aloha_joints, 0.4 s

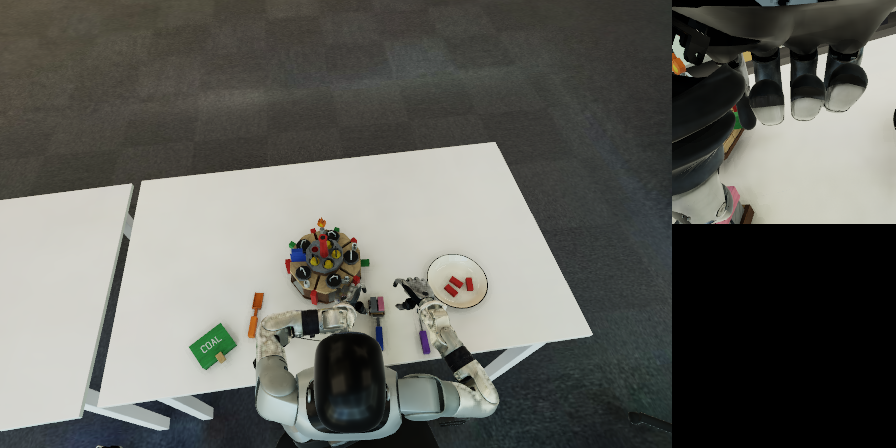R joints 0 -56 18 -21 -23 17 18, 302 -157 89, 13 43 -89, -99 -4 -16, 48, tips -15 -66 138, -16 -128 135, 2 -82 86, 16 -84 82, 28 -86 76. L joints -57 18 -74 -5 -51 66 47, 301 -61 60, 4 -65 -76, 100 6 0, 50, tips 13 66 138, 10 129 135, 17 82 84, 30 83 78, 44 87 71. Camera -136 10 1121, 56 0 -83, -2 -100 -2
[-0.988, 0.307, -1.292, -0.096, -0.892, 1.160, 0.821, 0.65, 0.013, 0.066, 0.138, 0.010, 0.129, 0.135, 0.017, 0.082, 0.084, 0.030, 0.083, 0.078, 0.044, 0.087, 0.071, -0.004, -0.977, 0.307, -0.367, -0.407, 0.300, 0.310, 0.63, -0.015, -0.066, 0.138, -0.016, -0.128, 0.135, 0.002, -0.082, 0.086, 0.016, -0.084, 0.082, 0.028, -0.086, 0.076]

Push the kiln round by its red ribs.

[-0.747, 0.617, -1.170, -0.522, -0.926, 1.049, 0.985, 0.70, 0.013, 0.066, 0.138, 0.010, 0.129, 0.135, 0.017, 0.082, 0.084, 0.030, 0.083, 0.078, 0.044, 0.087, 0.071, -0.097, -0.862, 0.528, -0.537, -0.747, 0.520, 0.287, 0.47, -0.014, -0.070, 0.137, -0.015, -0.124, 0.135, 0.002, -0.082, 0.086, 0.016, -0.084, 0.082, 0.028, -0.086, 0.076]
